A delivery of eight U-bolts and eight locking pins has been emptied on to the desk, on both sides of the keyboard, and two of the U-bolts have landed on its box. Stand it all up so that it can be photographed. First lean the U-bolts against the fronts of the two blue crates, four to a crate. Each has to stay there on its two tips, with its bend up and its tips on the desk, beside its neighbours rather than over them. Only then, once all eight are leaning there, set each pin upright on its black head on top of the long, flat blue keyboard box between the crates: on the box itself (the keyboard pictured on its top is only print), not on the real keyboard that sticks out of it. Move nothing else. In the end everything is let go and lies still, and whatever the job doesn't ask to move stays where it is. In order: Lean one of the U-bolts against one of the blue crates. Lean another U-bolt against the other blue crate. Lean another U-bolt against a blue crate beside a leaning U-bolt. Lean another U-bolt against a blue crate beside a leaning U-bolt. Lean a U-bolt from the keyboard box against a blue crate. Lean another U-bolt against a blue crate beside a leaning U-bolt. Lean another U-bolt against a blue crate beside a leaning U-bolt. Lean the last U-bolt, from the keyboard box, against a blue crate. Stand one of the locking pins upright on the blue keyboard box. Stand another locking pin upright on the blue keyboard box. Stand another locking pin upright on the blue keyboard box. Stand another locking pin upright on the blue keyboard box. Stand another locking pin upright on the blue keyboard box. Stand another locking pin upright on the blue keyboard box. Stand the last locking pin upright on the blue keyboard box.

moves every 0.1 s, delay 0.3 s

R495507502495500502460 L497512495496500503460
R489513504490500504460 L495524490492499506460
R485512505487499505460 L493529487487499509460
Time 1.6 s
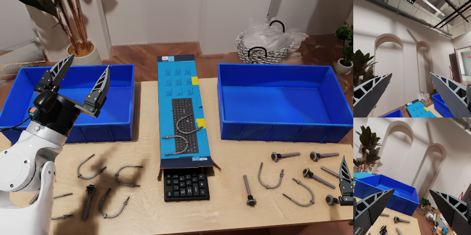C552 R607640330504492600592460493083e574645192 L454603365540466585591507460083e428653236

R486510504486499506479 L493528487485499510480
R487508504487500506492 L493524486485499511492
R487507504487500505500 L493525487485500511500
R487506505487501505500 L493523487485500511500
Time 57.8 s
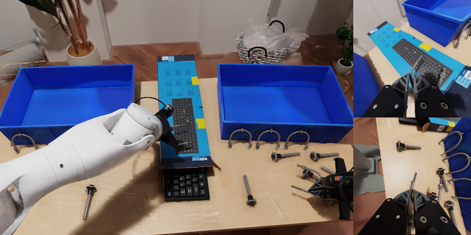C552 R594688329462588530511472596005e617609233 L493681376528576558573523435005e421611286

R512493517510487489496 L471490494507514511495
R512494515509487489496 L470491496508515511495
R512494516509487489496 L470492497508515511495
R512495516509487489496 L468493499507514511495
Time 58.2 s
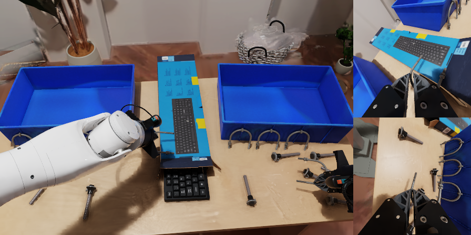C552 R599686334470589536487459590005e618608234 L483679371529576558553538424005e410603282

R512495516509487489496 L469492500507514511495
R512495515508488488496 L469493501507514511495e484490487
R512495515507488488496 L469494500507514511495e485492486
R511495516507487488496 L469494501507513510495
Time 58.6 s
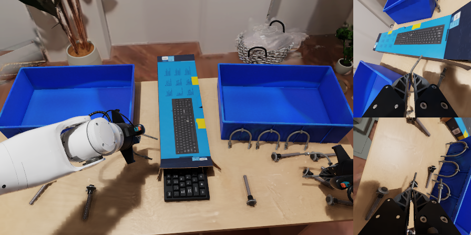C552 R604684340478588542462453580005e617609236 L471678369530575559528552420005e403597278

R513495516507487488496 L469495501507514510495
R512495516507488488496 L469494503507514511495
R512495516507488487496 L467495503507513511495
R511495515506487487496 L468494503507513511495
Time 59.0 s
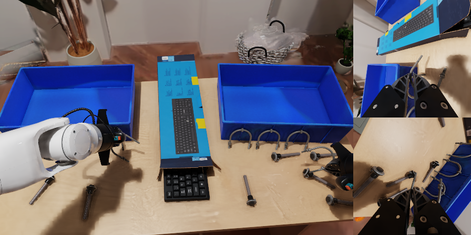C552 R610683346486587547439455565005e617610238 L459677368531574560502562422005e397593273

R512495515506488487496 L467496503507513511495
R512495516506488487496 L468495503508514511495
R511496515505488487496 L467496502508514511495
R512495515505488486496 L467496502507513511495
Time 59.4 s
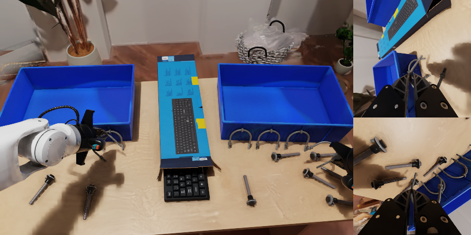C552 R615682352494585553420464548005e616611240 L446677368532573560477567430005e393590268

R512495515505488486496 L467496502507513511495
R512496516504489486496 L468497502508513511495e493502489
R512496516504489486496 L467498502508513511495e494503490
R510495517504489486496 L468501500507513511495
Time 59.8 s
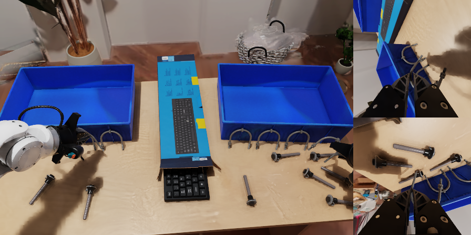C552 R620681358501581558407480530005e615612242 L434677368533573560452568444005e391588265

R511495516503489485496 L468503499507513511495
R508498516503490486496 L469507498506512510495
R507501515503491487496 L472509499505510509495
R504503511502493491496 L479509499504507507495
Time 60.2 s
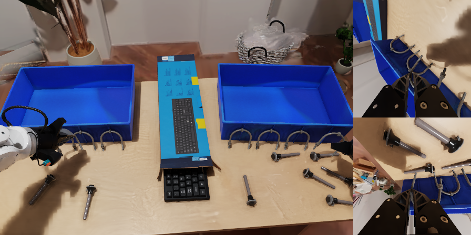C552 R625680364508577563401500513005e614612246 L422677367534571561432564464005e389589261

R503506509501495493496 L488509504503505504495
R502509508501496493496 L494509508502503503495
R500509507501496494496 L496509508501503503495
R501507506501497496496 L497507507501503502495
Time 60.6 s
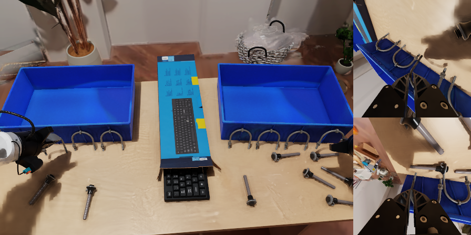C552 R628682369513574566401517501005e612613249 L412681367534571562422558477005e389590261

R501503505 L497504505
R500503504 L499503504
R500503504501499500496 L500503505
R500505503 L501503506
